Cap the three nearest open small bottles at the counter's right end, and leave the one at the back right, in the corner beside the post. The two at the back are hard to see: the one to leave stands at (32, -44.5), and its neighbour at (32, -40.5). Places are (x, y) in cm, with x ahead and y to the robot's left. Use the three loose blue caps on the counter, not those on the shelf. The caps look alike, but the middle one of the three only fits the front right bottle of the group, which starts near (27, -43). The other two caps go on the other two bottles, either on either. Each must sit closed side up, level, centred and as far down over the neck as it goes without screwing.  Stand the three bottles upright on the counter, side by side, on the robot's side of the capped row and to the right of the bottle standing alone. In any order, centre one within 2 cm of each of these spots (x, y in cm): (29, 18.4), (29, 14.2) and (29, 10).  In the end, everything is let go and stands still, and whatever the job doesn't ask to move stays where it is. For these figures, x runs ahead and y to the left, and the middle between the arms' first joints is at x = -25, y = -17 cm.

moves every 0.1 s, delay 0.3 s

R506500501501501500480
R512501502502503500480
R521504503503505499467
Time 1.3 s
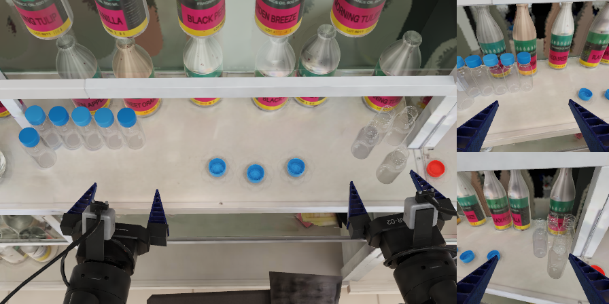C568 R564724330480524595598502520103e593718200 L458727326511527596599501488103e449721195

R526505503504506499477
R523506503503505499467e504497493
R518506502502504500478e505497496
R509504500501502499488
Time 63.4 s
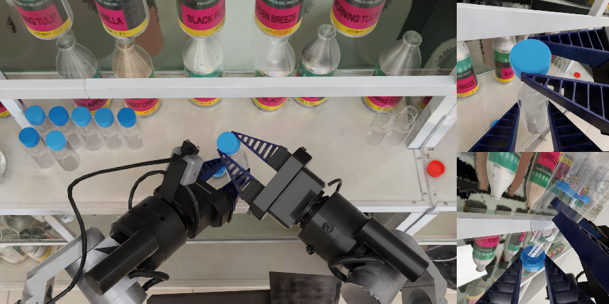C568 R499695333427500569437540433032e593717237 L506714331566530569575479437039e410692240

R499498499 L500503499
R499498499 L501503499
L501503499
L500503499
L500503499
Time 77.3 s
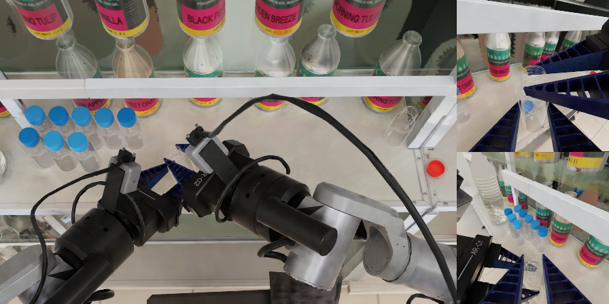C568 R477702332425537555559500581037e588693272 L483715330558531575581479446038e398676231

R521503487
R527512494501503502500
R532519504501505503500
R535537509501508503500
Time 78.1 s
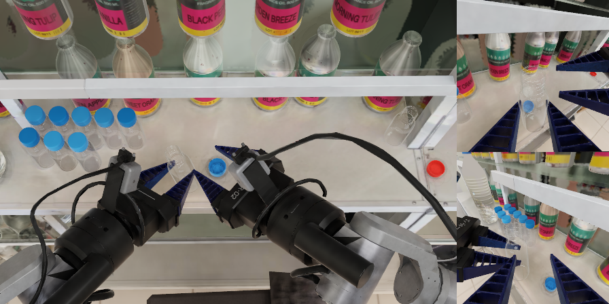C568 R494711331429528565567499574050e598703258 L483715330558531575581479446038e398675231

R504558509500509502500
R502550507500509502500e467526464
R502544505500509502500e467521467
R503532503499506501500
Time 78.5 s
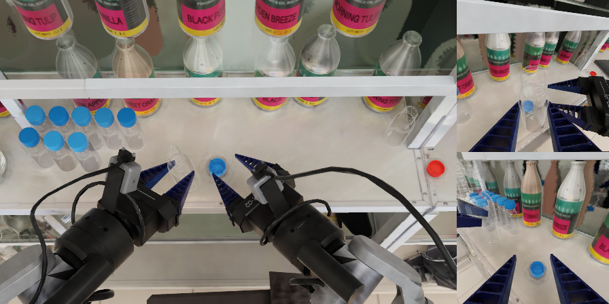C568 R498732337437522574576498565050e594714244 L483715330558531575581479446038e398675231

R503525500499504501500
R504512501
R503509498
R504504499
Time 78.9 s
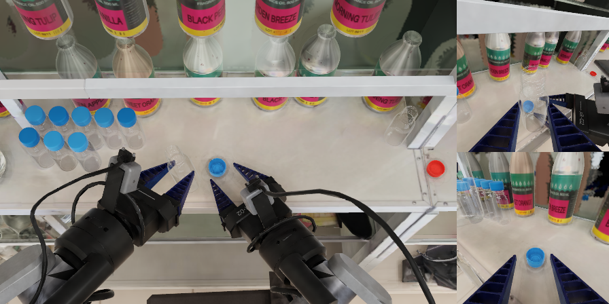C568 R497743339442519579581499559050e584720235 L483715330558531575581479446038e398675231

R503504499
R503504499
R503504499
R503504499
R503504499
R502503499
R502502500
hold
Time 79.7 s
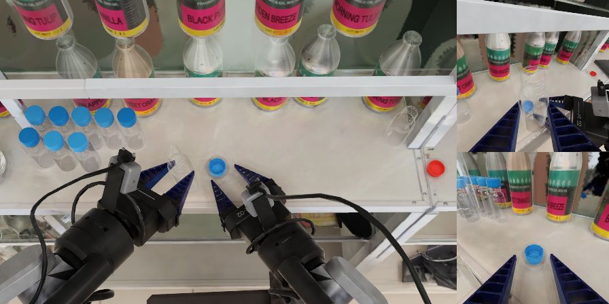C568 R498745339443520580581500558050e582721234 L483715330558531575581479446038e398675231

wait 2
R497505504
R494508509
R489509514
R487508517
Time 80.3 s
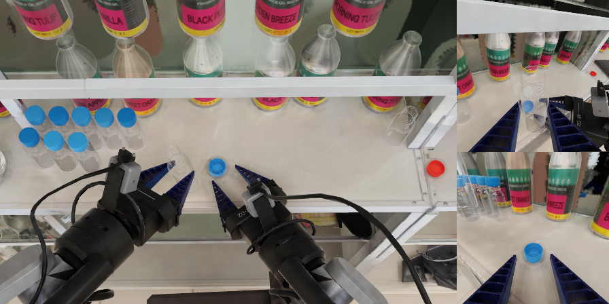C568 R498747339443521580582500558050e581721234 L483715330558531575581479446038e398675231

R490506513
R493501508
R496498504500500500460
R497496503500500500460e502497507
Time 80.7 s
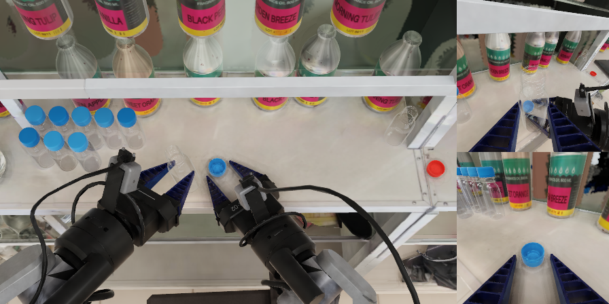C568 R495751344443521580582500558050e577720237 L483715330558531575581479446038e398675231

R497495502501499500461e504497507
R497495501502499499468
R499489499500499499468
R500482497499499499468
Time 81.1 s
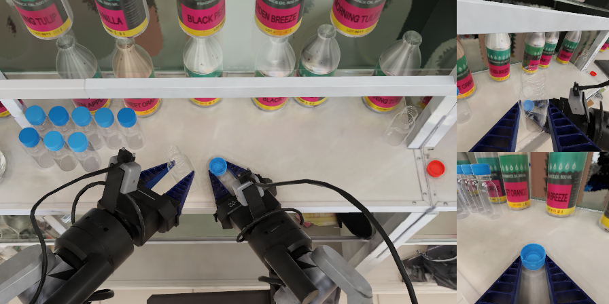C568 R494752345444521580582501557032e577720239 L483715330558531575581479446038e398675231

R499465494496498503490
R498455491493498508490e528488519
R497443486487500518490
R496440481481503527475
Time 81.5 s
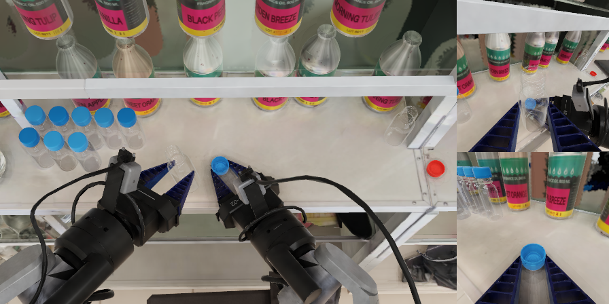C568 R496747343443525579582504557032e582718241 L483715330558531575581479446038e398675231

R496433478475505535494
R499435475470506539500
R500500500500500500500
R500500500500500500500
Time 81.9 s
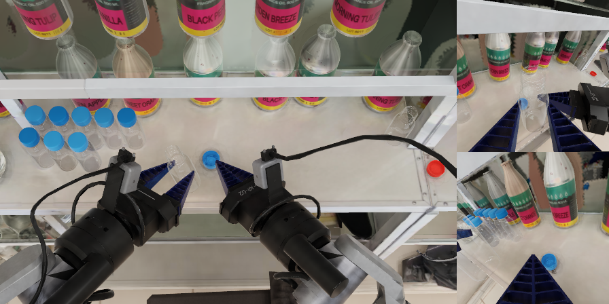C568 R494724336437524574574549547000e589716244 L483715330558531575581479446038e398675231

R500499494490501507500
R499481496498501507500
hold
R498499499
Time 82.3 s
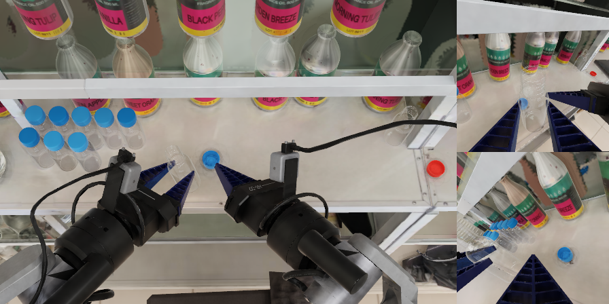C568 R495718334436523573567564538000e589716242 L483715330558531575581479446038e398675231

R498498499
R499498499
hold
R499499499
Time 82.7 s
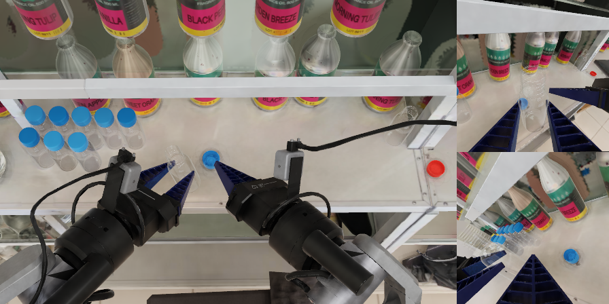C568 R495718334436523574567564538000e590717242 L483715330558531575581479446038e398675231

R500499496507497493526
R502499493513495485526
R503498489523492475540
R503494487530490468530
R501496487525492473519
R499495489519494481506
R498503496510498491500
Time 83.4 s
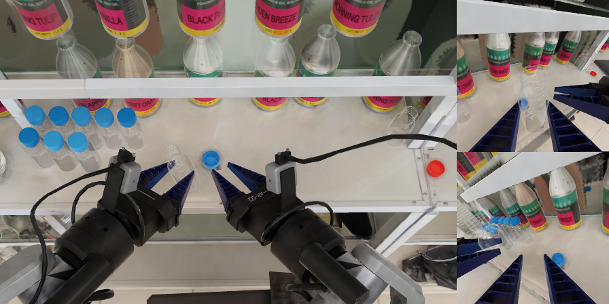C568 R498719331438524575578524558046e594715243 L483715330558531575581479446038e398675231

R497509503503501498500
R496523510500502500500
R496532514500502500500
R497540517499503500500
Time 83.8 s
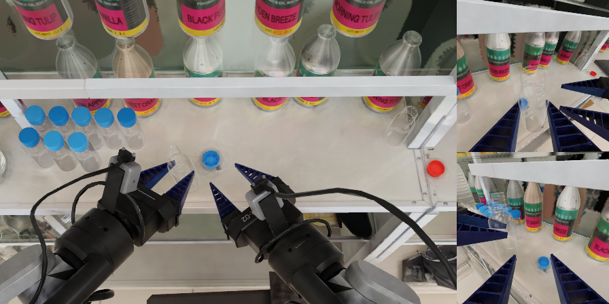C568 R497720329439521576578500562051e595714243 L483715330558531575581479446038e398675231

R496542519
R497540519500502500500
R498537518e478507495
R498528512499502500500
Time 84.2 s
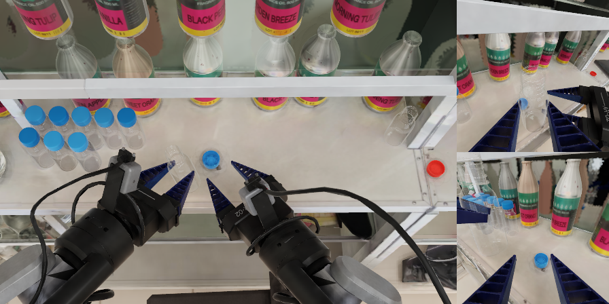C568 R496733336441521578580501560051e589717241 L483715330558531575581479446038e398675231

R500520509
R499509504
R500503502
R498498501
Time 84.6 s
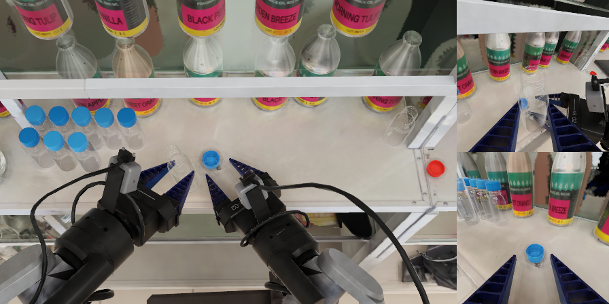C568 R495745342443521579581500558051e583719239 L483715330558531575581479446038e398675231

R498498500
R498498500
R499498501
R499498501
R499498500
R498498500
R498498500
R499498500
R499498501
R499498501
R499498500
R499498500
R499498501
R499498501
R499498500
R499498500
R499498501
R499498501
R499498500
R499498500
R499498501
R499498501
R495502505
R492506509
R488507514
R487508517
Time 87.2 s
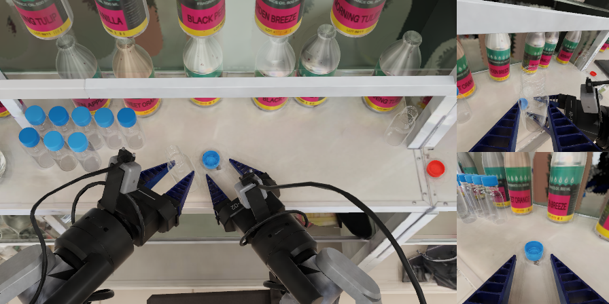C568 R495747343443522580582501558051e580719240 L483715330558531575581479446038e398675231

R490505513
R494502508
R496498504501500500460
R496496503501500500460
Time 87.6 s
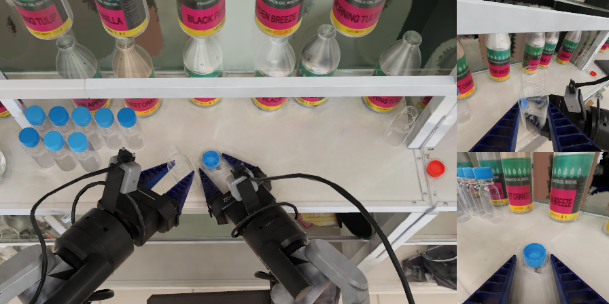C568 R491751348443522579581501558051e575719242 L483715330558531575581479446038e398675231

R497496502501500500460e503497506
R498496501501499500469e505497507
R499489499500498499469
R500481498499498499469
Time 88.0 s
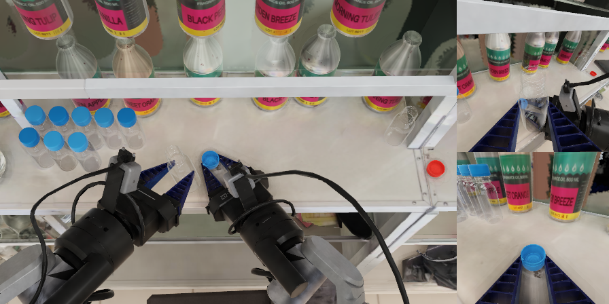C568 R491751349444521580582501557031e575718244 L483715330558531575581479446038e398675231

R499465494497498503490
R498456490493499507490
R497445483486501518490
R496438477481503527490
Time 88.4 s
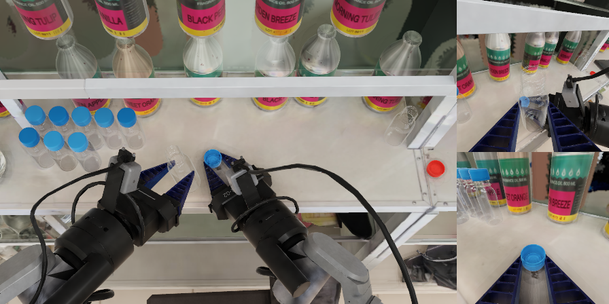C568 R493746347443525578581504558031e581716247 L483715330558531575581479446038e398675231

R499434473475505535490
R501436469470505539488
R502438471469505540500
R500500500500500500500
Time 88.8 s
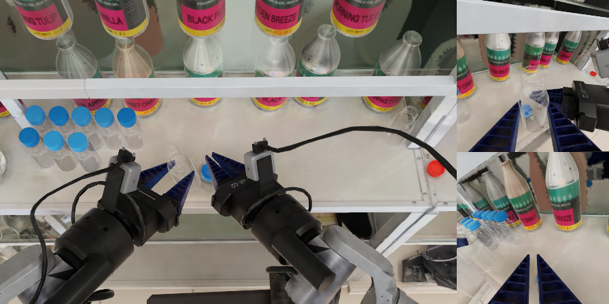C568 R492724339438524574574549546000e588714248 L483715330558531575581479446038e398675231

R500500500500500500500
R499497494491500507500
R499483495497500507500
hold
